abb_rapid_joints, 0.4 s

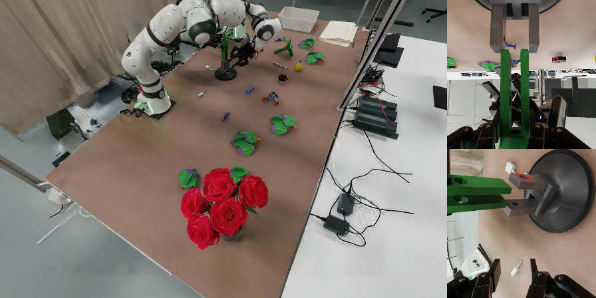R joints 23 52 38 -77 -5 76 -53, 267 -86 140, -66 -39 -64, 59 26 -77, 42. L joints -56 27 -45 -127 94 88 34, 182 -22 202, 95 -15 -28, 15 99 0, 35. Camera 859 -1159 866, -32 51 -80, 86 50 -3
T_ROB_R: MoveAbsJ [23.0,52.2,38.1,-77.4,-5.5,75.6,-53.2], vmax, fine, tool0;
T_ROB_R: g_MoveTo 42.1;
T_ROB_L: MoveAbsJ [-56.1,27.1,-45.2,-126.9,93.8,88.1,34.2], vmax, fine, tool0;
T_ROB_L: g_MoveTo 34.6;

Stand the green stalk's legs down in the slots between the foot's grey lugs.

T_ROB_R: MoveAbsJ [22.1,51.2,38.6,-79.0,-5.7,76.1,-53.4], vmax, fine, tool0;
T_ROB_R: g_MoveTo 42.3;
T_ROB_L: MoveAbsJ [-56.7,27.7,-44.8,-126.7,94.7,86.4,34.0], vmax, fine, tool0;
T_ROB_L: g_MoveTo 0.0;
